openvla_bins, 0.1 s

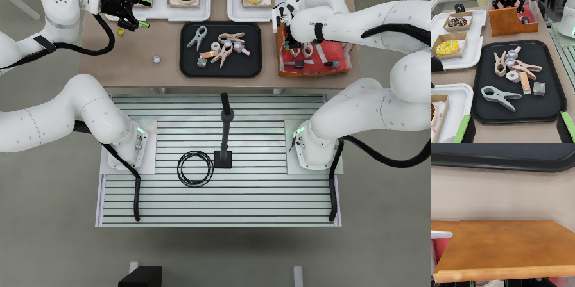R 298 -411 1174, -13 22 97, -3 -97 22, 30. L -232 -457 1019, 90 11 42, -2 98 -22, 88. Camera 1108, -1 -22 -98

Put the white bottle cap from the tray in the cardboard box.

128 129 131 128 128 128 1 128 128 128 128 128 128 255
